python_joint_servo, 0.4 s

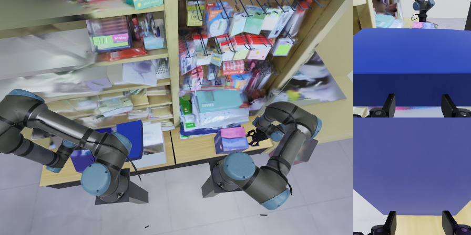R joints -136 -186 -67 -53 120 214, 339 -630 344, 2 73 -68, 100 -1 1, 60. L joints -25 -157 -115 -62 62 167, 326 377 590, 8 -92 -38, -100 -9 -1, 60. Camera -154 -39 1804, 47 -2 -88, -9 -100 -2
right.servo_j([-2.366, -3.242, -1.175, -0.926, 2.100, 3.740])
right.gripper.move(0.060)
left.servo_j([-0.435, -2.732, -1.999, -1.079, 1.081, 2.915])
left.gripper.move(0.060)

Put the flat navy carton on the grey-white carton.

left.servo_j([-0.444, -2.738, -2.008, -1.065, 1.073, 2.910])
